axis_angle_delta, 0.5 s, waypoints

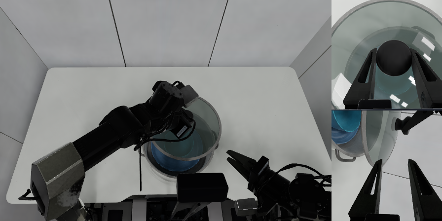R 141 -127 243, 68 65 -34, 26 22 94, 34. L 273 -17 222, 42 -60 -68, -82 -58 0, 43. Camera 6 53 764, 47 -2 -88, -1 -100 1

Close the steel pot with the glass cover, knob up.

right position: -0.1 -0.2 -1.0; rotation: -0.95 0.30 0.03 2.1; gripper: 3.4
left position: -3.0 1.2 -1.5; rotation: -0.56 -0.79 -0.26 0.7; gripper: 0.0
